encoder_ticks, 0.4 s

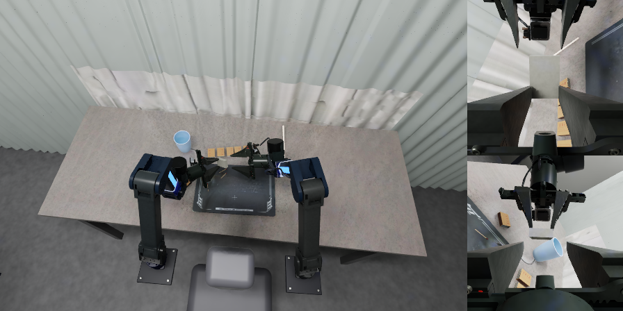R joints 15 126 64 23 -68 84, 390 13 205, 4 98 -22, 53 16 83, 56. L joints -6 121 35 68 45 -109, 391 81 182, 56 -79 -25, -57 -15 -81, 31. Camera -100 -21 1161, 48 3 -88, 6 -100 0
2214,3481,2781,2314,1269,3003,56,1974,3422,2449,2818,2564,813,31

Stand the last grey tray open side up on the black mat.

2213,3483,2782,2323,1257,3004,57,1975,3445,2467,2872,2591,804,21
